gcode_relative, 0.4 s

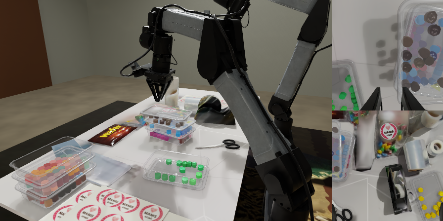R 276 -276 321, 48 -1 -88, -2 -100 1, 98. L 395 -12 183, 12 -3 -99, 1 -100 3, 21. Camera 75 653 394, 38 -86 -33, -92 -40 0

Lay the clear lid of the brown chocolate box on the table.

T2 G91 G1 X0.7 Y-4.6 Z-11.7 A-0.2 B0.1 C0.1 S19.3
